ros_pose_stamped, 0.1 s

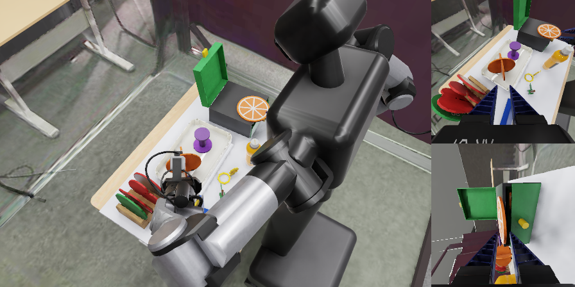R 210 -261 98, 98 7 -18, -18 -1 -98, 28. L 304 210 203, 44 -63 -64, -82 -57 0, 30. Camera -57 585 1182, 29 -47 -84, -85 -53 0
right_pose: {position: {x: 0.2098, y: -0.2607, z: 0.0979}, orientation: {x: -0.560, y: 0.525, z: -0.437, w: 0.469}}
right_gripper: {position: 0.0283}
left_pose: {position: {x: 0.3037, y: 0.2101, z: 0.2031}, orientation: {x: 0.803, y: -0.420, z: 0.374, w: 0.198}}
left_gripper: {position: 0.0299}

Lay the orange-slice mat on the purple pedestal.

right_pose: {position: {x: 0.2253, y: -0.2613, z: 0.0972}, orientation: {x: -0.560, y: 0.525, z: -0.438, w: 0.468}}
right_gripper: {position: 0.0244}
left_gripper: {position: 0.0305}
